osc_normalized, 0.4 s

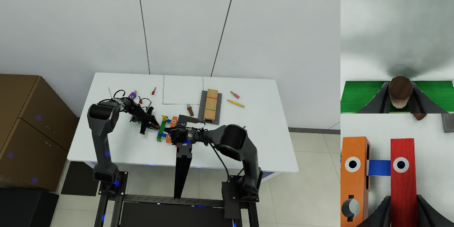R 261 -13 48, 49 -11 -87, -23 -97 -1, 26. L 297 130 25, -14 -62 -77, 98 -22 0, 20. Camera -179 21 1016, 49 3 -87, 4 -100 -1

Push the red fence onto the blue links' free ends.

[0.003, -0.023, 0.000, -0.028, -0.003, -0.012, 0.22, 0.011, 0.021, -0.012, 0.009, -0.005, 0.011, 0.26]
